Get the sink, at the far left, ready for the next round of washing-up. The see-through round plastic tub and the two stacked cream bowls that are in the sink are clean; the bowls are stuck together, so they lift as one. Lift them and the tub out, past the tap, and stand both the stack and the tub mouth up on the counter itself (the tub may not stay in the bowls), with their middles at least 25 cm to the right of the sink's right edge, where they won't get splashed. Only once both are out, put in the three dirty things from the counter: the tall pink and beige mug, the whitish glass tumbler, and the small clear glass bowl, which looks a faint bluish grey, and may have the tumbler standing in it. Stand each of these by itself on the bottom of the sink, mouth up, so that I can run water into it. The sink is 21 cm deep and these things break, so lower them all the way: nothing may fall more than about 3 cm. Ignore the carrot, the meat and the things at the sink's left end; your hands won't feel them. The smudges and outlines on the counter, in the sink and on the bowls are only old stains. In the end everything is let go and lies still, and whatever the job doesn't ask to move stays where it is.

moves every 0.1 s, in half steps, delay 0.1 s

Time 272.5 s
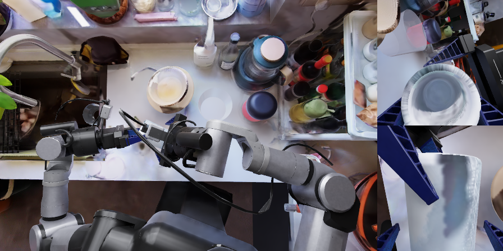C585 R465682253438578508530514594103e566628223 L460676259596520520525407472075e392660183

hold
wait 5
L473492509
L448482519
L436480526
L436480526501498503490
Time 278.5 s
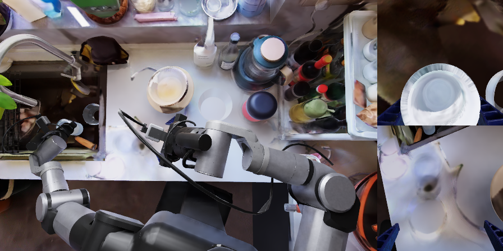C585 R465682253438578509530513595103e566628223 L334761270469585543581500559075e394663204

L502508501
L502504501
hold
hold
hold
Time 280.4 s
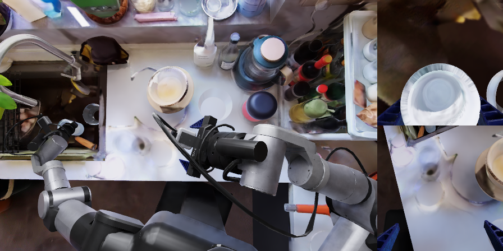C585 R487662249438578509530513595103e586618216 L334763270469585543581500559075e395664205

R518508504502500496500e509502496
R562530515507498486500e526502484
R624560524515496470500e550504467
R683584522516492454500e567504451
R725594505512488444500e577502436
R755590482506486438500e580498421
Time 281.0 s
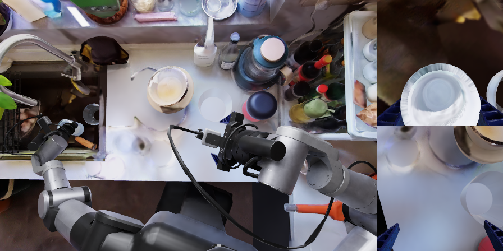C585 R517675254460590515525495597103e596618208 L334763270469585543581500559075e395664205

R766578451497484434500e575494412
R758560425490484435500e565490410
R733540408482484442500e553488412
R693522404478486451500e538486423
R642508417480492463500e525488441
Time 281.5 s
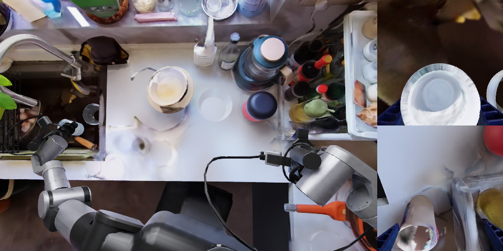C585 R582690239513599507504492600103e612616188 L334763270469585543581500559075e395664205

R582502447486496479500e513492464
R531502478493498492500e504496487
R507502495
hold
hold
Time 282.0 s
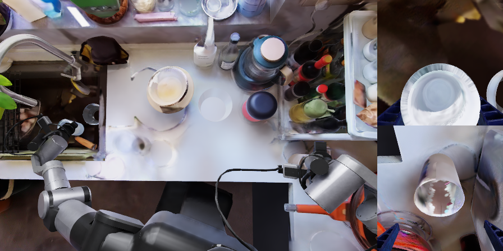C585 R597691230526597500501500600103e615615181 L334763270469585543581500559075e395664205

hold
R500512500
R501524498
R498532495
R498532495e500498500
R498530495e499494502
R504526497
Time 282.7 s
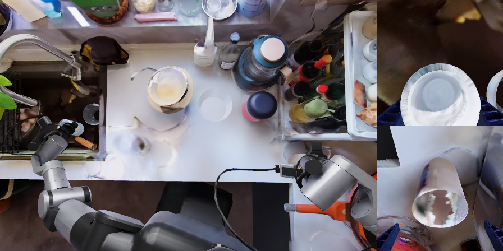C585 R597697229526597500500500600103e615616181 L334763270469585543581500559075e395664205

R503528499
R503532499
R504532497
R504532496
R502532496
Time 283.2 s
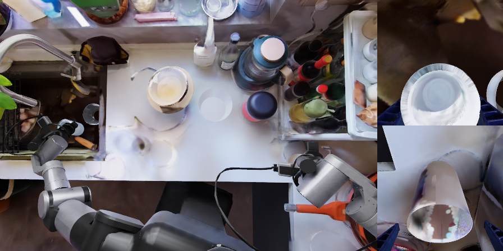C585 R598704229526596500500500600103e615618181 L334763270469585543581500559075e395664205

R504532497
R504532497
R504524497
R502516496
R501514498
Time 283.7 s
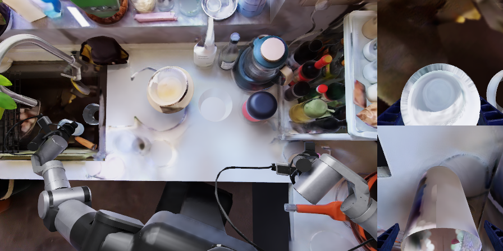C585 R599710229526596500500500600103e615621182 L334763270469585543581500559075e395664205

R501510498499500502460
R501504498499500502460e500494500
R501502498500502500460
R501502498500502500460
R500502500500500500460
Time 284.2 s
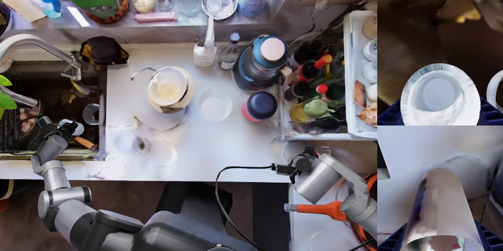C585 R599711229526597500501500600079e615621182 L334763270469585543581500559075e395664205

R500502500500500500460
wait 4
R500486500
R500472500
R486440497
R470416494
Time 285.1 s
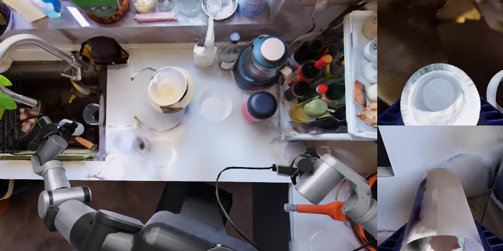C585 R598708228526597499501501600080e615619182 L334763270469585543581500559075e395664205

R444410488
R425412480
R415416478
R417416479e470438543
R451448491e479448528
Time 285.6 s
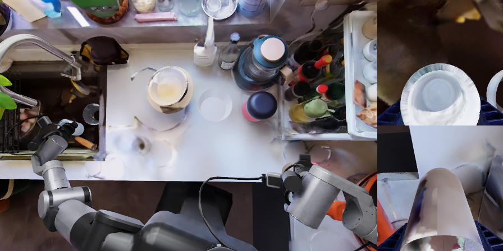C585 R582687222525597498502501600080e613611186 L334763270469585543581500559075e395664205

R489480504
hold
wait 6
R499498502e500500500
R496500504502504501490e498500504
R489504508503508504490e496502507
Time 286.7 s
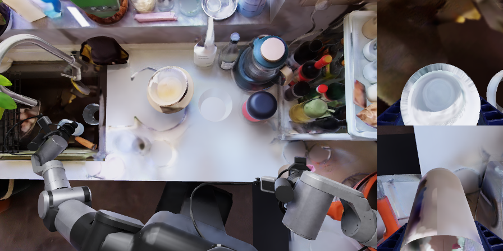C585 R578683221526597500501499600080e610605190 L334763270469585543581500559075e395664205

R484506510504514504490e494506513
R480508513504518504490e492508516
R474510516505522507490e490508520
R471512519504526509490e489510521
R465514521504528509490e486512524
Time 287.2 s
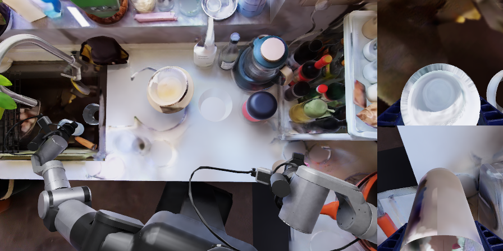C585 R574684224522598502515495599080e609606192 L334763270469585543581500559075e395664205

R460514522506532510490e484512528
R457516523506536510490e481514529
R454516524506538510490e480514530
R449516526505542512490e478516531
R445516526505544512490e475516532
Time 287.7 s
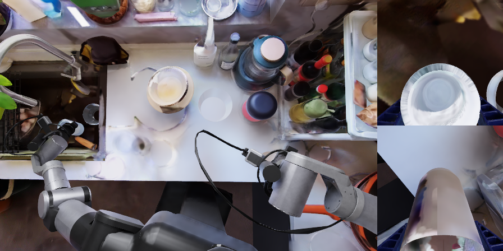C585 R562688231514599502549491587080e604610200 L334763270469585543581500559075e395664205

R442518527504546513490e473516531
R438518525503548513490e471518532
R437518524501550512490e468518533
R432518524501550512490e466518532
R432518524501552512490e464518531
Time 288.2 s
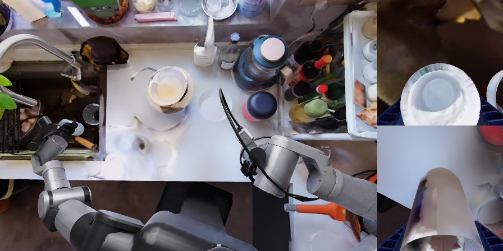C585 R546692238504600502582495557080e596614208 L334763270469585543581500559075e395664205

R428518522498552513490e462520530
R428518520496554512490e461520530
R425516516495554511490e459520529
R426516514493554510490e458520526
R426516514493554510490e457520523
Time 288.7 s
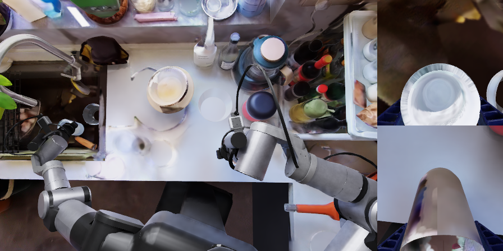C585 R528696243495600501599505510080e586619216 L334763270469585543581500559075e395664205

R424516514493554510490e458518522
R424516509491552509490e457518519
R428516506489550508490e457518519
R429514507489548508490e457518514
R432512506488548505490e457516514
